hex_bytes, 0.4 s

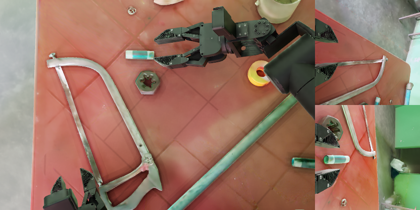R 5 924 375, -92 40 2, 3 0 100, 43. L -172 857 62, -27 67 69, 93 0 36, 42. Camera 971, 0 97 25, 100 0 0

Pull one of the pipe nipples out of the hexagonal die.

8B78046628008008009758008008008008008009CD
